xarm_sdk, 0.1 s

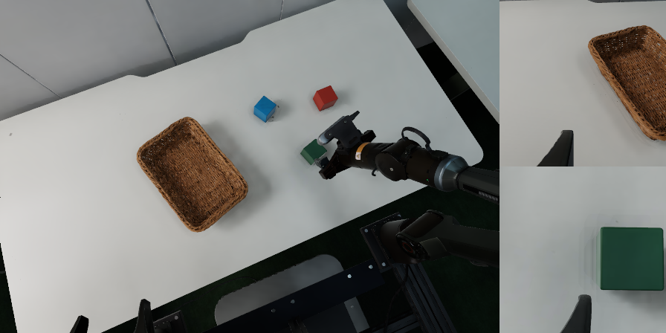R 249 -257 102, 41 12 -91, 27 -96 0, 81. L 111 274 301, 83 -18 -52, -17 -98 7, 98. Camera 146 20 768, 22 -9 -97, -39 -92 0
right.set_servo_cartesian([249.1, -256.5, 102.1, -179.7, -25.0, 15.8])
right.set_gripper_position(705)
left.set_servo_cartesian([110.6, 273.6, 300.8, 172.4, -58.4, -3.5])
left.set_gripper_position(850)

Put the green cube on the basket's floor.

right.set_servo_cartesian([254.0, -260.0, 91.3, -181.4, -24.7, 15.7])
right.set_gripper_position(694)
